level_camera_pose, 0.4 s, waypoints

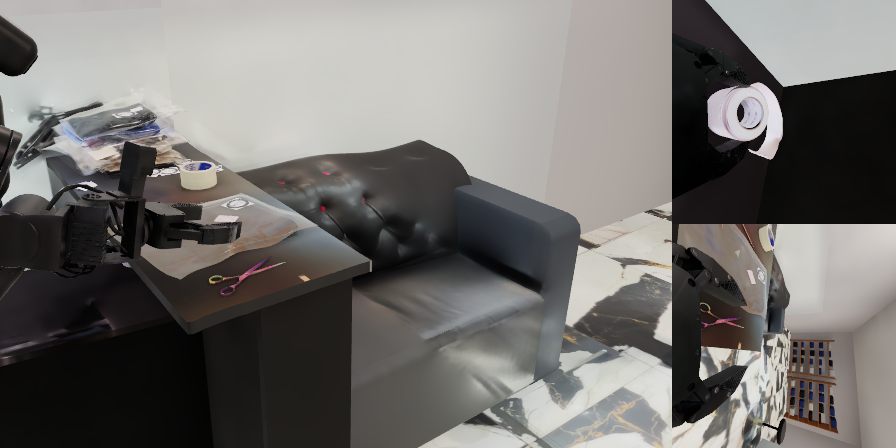R -186 450 1021, 67 26 70, 73 -1 -69, 103. L -603 907 1804, 54 42 73, 80 -1 -59, 88. Camera 944, 0 41 91, 100 0 0
R453612505567526570573499431103 L349727701554542573580499441088

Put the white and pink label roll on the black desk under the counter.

L349731701555542572580499440072
